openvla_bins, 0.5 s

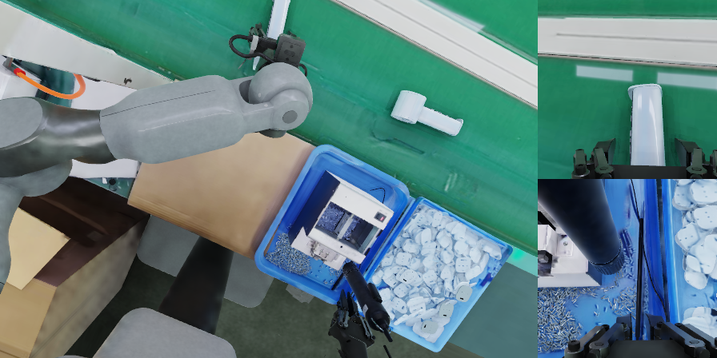R 175 263 748, 9 -50 86, 88 44 17, 16. L 12 -318 700, -2 -71 70, 96 17 21, 64. Camera 760, 1 17 -98

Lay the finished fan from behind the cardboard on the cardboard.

128 128 128 128 128 128 50 129 128 128 128 128 128 183
